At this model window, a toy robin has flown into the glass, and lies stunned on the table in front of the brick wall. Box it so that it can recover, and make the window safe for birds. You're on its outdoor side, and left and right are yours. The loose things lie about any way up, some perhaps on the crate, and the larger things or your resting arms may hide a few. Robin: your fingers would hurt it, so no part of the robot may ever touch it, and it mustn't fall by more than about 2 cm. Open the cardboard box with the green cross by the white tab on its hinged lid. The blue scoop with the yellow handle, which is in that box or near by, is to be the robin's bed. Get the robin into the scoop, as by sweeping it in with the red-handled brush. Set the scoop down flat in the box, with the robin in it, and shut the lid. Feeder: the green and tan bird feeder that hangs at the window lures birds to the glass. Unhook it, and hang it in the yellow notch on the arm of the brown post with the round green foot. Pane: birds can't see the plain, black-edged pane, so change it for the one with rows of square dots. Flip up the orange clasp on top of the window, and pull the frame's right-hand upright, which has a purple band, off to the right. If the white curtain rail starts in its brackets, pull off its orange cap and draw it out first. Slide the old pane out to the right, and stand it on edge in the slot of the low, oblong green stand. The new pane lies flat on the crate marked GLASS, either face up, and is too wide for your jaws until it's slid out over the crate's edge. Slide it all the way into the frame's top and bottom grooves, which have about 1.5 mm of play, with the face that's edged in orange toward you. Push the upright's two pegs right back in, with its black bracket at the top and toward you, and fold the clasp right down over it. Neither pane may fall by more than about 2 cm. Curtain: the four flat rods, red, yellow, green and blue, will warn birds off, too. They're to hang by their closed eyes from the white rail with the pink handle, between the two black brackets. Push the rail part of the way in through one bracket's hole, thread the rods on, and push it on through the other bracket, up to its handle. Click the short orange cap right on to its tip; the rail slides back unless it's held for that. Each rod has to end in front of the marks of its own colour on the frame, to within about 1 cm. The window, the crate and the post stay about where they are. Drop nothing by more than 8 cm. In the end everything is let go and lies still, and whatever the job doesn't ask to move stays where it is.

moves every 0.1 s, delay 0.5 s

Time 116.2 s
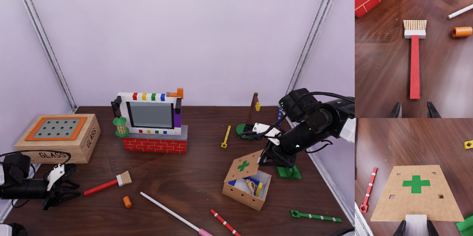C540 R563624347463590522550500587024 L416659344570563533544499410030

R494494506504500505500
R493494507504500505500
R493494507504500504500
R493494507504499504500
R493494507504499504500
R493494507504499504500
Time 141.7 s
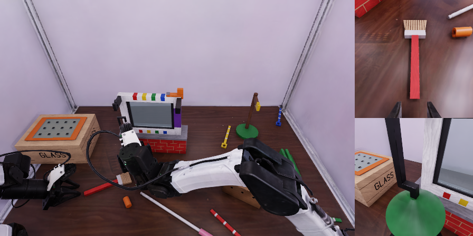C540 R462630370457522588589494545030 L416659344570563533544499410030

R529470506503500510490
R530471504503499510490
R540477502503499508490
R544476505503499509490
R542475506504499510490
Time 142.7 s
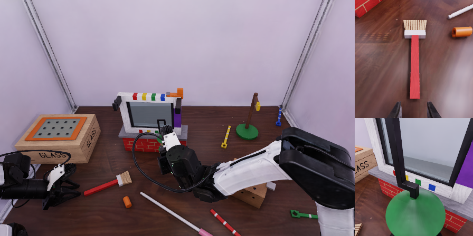C540 R492632371461523589591495541030 L416659344570563533544499410030

R533480512505494508490
R531482513505494508490
R531483515505494508490
R530482516506494508490
R529482515506494507490
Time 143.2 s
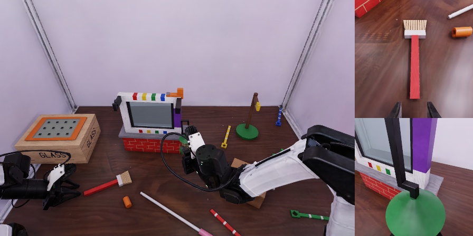C540 R510634373461524589591495541030 L416659344570563533544499410030

R530483516506494507490
R529482516506493507490
R528482516507493506490
R528486516506493505490
R526489516506493505490
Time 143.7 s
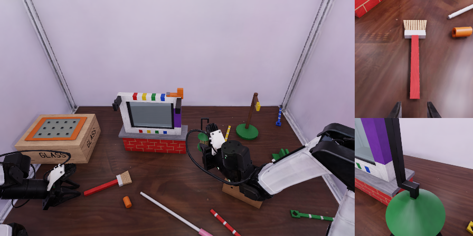C540 R527638379461525589591496541030 L416659344570563533544499410030

R526493516505493504490
R516494511505493503490
R518498510504494502490
R520498511503495502490
R527498515503496503490
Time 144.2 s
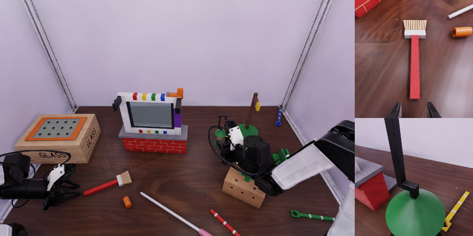C540 R543640387461524589591497541030 L416659344570563533544499410030

R524496514504497503490
R518493513505497503490
R511489512505496502490
R511486513506497502490
R511484515506498503490
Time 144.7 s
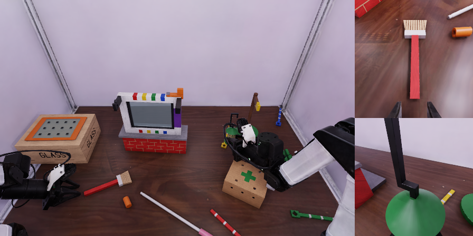C540 R555644392461525589591498541030 L416659344570563533544499410030

R509484515506498503490
R502481513507497503490
R500478514508497503490
R499477514508497502490
R501477515508498502490
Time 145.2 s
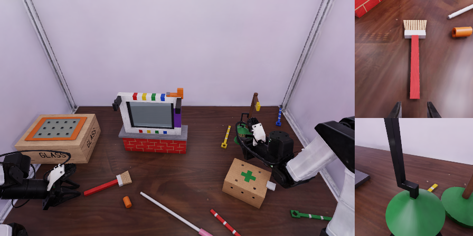C540 R564647395463527589592499538029 L416659344570563533544499410030

R503477516508498502490
R503479515507499502490
R501481514507498502490
R499482511506498502490
R497483510506497502490
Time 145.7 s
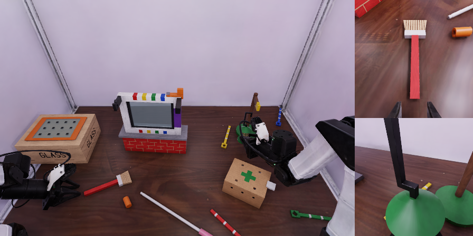C540 R567647397464527589593499538029 L416659344570563533544499410030

R497482509506497502490
R497482509506497502490
R497482509506497502490
R497484507505498502490
R497489504504498501490
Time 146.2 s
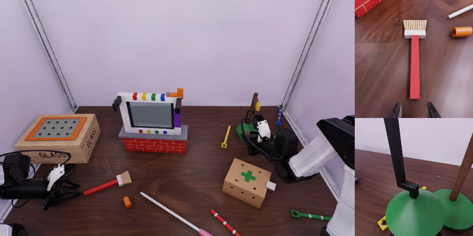C540 R568646399465526590593499536030 L416659344570563533544499410030

R498494501503499501490
R499496501
R500497501
hold
hold
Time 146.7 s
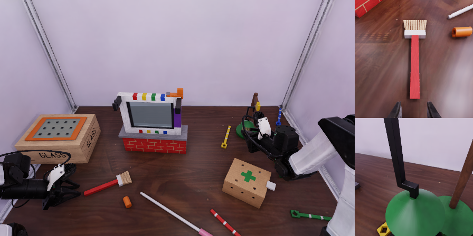C540 R568643401463522590593499538030 L416659344570563533544499410030

hold
hold
R504505505497499500490
R508509510495499500490
R514508516495499500490
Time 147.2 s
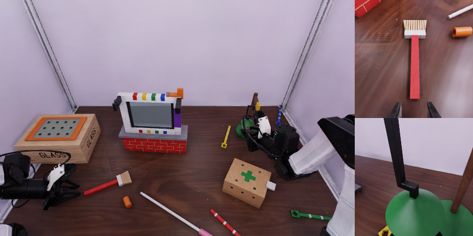C540 R568641401462520590592498539030 L416659344570563533544499410030

R515509515495499500490
R510511509495499500490
R507510506496498499490
R505509504496498499490
R506507505497498499490
R507506504
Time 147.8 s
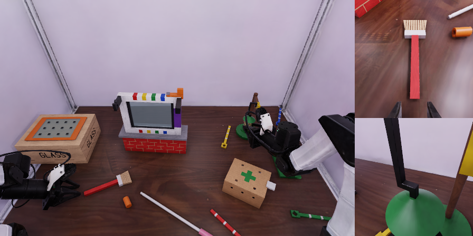C540 R572640406463518591593499538030 L416659344570563533544499410030

R506507503497500500490
R505507502
R505506503498500500490
R506505503
R504505502
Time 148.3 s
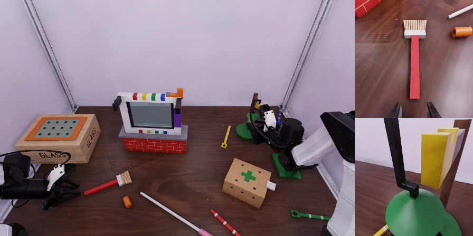C540 R576640410463517591593499538030 L416659344570563533544499410030

R502505500
R499504499
R498504499
R499504499
R499504499
